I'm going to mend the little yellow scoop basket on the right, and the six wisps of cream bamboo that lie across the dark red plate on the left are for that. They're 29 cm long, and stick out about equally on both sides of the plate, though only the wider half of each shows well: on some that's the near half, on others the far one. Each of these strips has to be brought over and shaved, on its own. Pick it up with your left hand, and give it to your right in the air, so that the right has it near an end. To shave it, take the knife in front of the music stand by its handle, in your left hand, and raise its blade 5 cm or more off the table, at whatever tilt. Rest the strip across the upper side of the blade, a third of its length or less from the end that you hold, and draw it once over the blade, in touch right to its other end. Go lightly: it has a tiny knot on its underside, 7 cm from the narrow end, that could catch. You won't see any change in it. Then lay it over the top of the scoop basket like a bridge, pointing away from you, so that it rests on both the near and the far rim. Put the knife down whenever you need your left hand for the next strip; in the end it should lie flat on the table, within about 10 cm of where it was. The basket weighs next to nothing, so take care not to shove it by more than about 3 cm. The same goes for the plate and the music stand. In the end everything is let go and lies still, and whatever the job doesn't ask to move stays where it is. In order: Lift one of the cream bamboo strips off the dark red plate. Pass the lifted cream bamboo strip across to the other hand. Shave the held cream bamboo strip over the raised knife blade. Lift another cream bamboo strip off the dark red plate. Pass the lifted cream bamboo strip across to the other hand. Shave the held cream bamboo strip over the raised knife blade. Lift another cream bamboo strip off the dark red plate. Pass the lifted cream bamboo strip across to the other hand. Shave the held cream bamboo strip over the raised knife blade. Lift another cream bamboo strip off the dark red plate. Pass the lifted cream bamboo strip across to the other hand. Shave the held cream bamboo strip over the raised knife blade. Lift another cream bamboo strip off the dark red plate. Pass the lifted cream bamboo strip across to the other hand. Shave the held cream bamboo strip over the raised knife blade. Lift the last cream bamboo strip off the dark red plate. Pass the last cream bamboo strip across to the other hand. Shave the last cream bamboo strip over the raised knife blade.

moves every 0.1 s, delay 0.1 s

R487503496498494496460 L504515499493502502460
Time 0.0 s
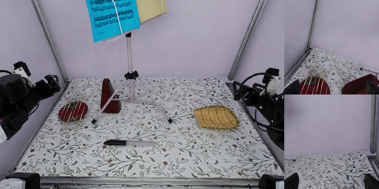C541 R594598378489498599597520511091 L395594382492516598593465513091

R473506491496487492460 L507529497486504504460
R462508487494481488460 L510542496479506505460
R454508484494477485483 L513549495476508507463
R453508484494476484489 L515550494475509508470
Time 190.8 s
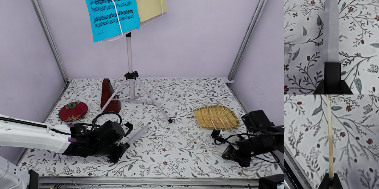C541 R573655330463590523560504580004 L471653339539581544575500434024

R497477515506507501496 L507506506505505496490
R497478514506507501496 L506507506504504497490
R496480513506506501496 L504509506503503497490
R496480513506506501496 L503511506503503498490
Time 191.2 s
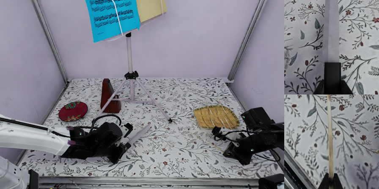C541 R574653330467591524565503576004 L472655340544578545573499431024

R496480514507505502496 L502512505502503499490
R496481514507504502496 L503510504502503500490
R495483514507502503496 L503508503
R494483513507501503496 L503506503
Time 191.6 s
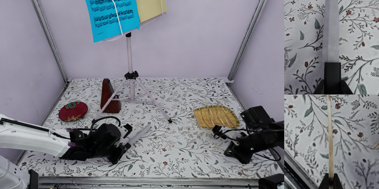C541 R574652331470592524568503573004 L472656341545577546572499431024

R493484513508500504496 L502507503
R493483514508500504496 L501507503
R494485513508500503496 L501507503
R494488510507499503496 L501507502
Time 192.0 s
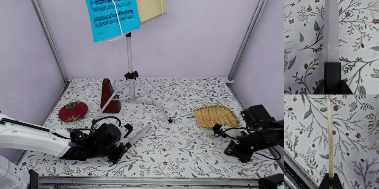C541 R574650332470592526569502572004 L473656341546576546571499430024

R495493507505499502496 L501504501
R497497504503500502496
R498499503
hold
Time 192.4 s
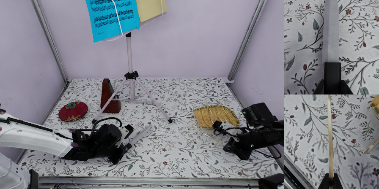C541 R573647334469590531569499572004 L473658342546576546571500429024

hold
hold
hold
R500501498
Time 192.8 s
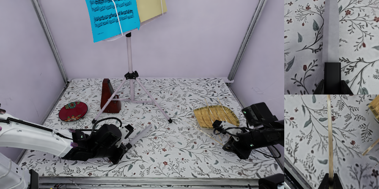C541 R573647334468589531569499572004 L473658342546576546571500429024

R500501498
R500501498
hold
R500501499
R501501499
hold
R501501499
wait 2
R500501499
R500502502499503500496 L497500504500507500490
R500502505499506499496 L495501508500515500490
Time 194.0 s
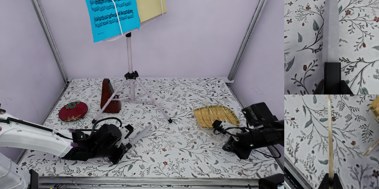C541 R572647334467589531569500572004 L473658342546576545570500429024

R500502508498509499496 L493501511500522500490
R501502512499512499496 L496498510501527499490
R503500515500513499496 L501494506502531498490
R503499518502514498496 L504493504503534497490
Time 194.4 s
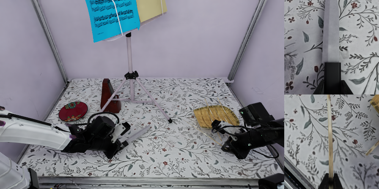C541 R572648335469590529573503568004 L468660347549579537561499421024

R503498519502514498496 L505493504503535497490
R502497520502514498496 L505493504503535497490
R503496521503515498496 L506494505502535498490
R503495522503515498496 L506492505502535497490
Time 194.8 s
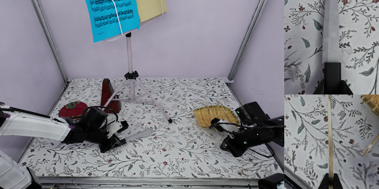C541 R572650337473591530581504559004 L465660351558578524540499408024

R503496521504515498496 L504493504501535497490
R503496521503515498496 L502495501500535497490
R503497521504515498496 L502506497500531498490
R502496522504515498496 L503516493499527497490
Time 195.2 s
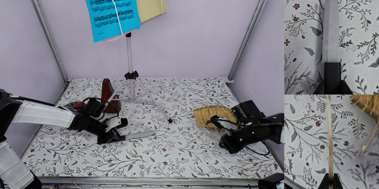C541 R572650340477592532587505549004 L464660357562578510515501401024

R502496522504515498496 L504517489498519497490
R502496522504515498496 L505511489498513497490
R503496522504515498496 L507499493499509496515
R503497522504515498496 L507497494499507496515
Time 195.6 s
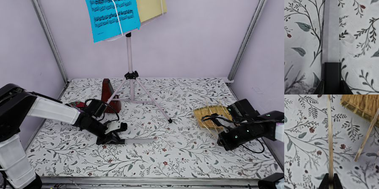C541 R572651343482593533592505539004 L463665356562578501500501400024

R503497522504514498496 L507497494498506496514
R503497522504514498496 L507497495498504497500
R503497522504514498496 L506495495498504497500
R503497522504515498496 L506494495498503497500
